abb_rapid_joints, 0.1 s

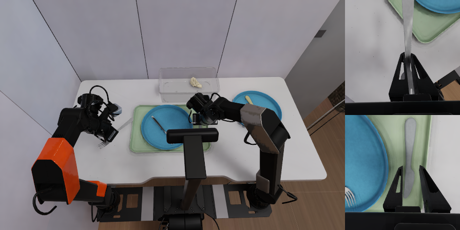R joints 44 111 -83 41 -18 41, 314 -98 65, 42 1 -91, 0 -100 -1, 25. L joints -3 79 -68 56 -13 36, 226 282 138, 29 -23 -93, -64 -77 -1, 8. Camera -156 49 843, 55 -1 -84, -2 -100 -1
T_ROB_R: MoveAbsJ [44.4,111.2,-82.9,40.5,-18.0,41.0], vmax, fine, tool0;
T_ROB_R: g_MoveTo 25.3;
T_ROB_L: MoveAbsJ [-2.8,79.4,-67.5,56.3,-12.7,36.0], vmax, fine, tool0;
T_ROB_L: g_MoveTo 7.6;

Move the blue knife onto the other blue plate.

T_ROB_R: MoveAbsJ [44.4,112.0,-80.3,37.0,-18.0,40.9], vmax, fine, tool0;
T_ROB_R: g_MoveTo 26.3;
T_ROB_L: g_MoveTo 0.0;
